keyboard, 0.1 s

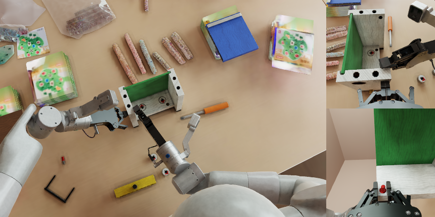R -78 956 274, -59 1 81, 3 100 0, 16. L -120 962 265, 72 64 27, 36 -1 -93, 0. Camera 1126, 0 96 28, 100 0 0

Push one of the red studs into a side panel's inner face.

R> d4 f1 s6 L> a5 s1
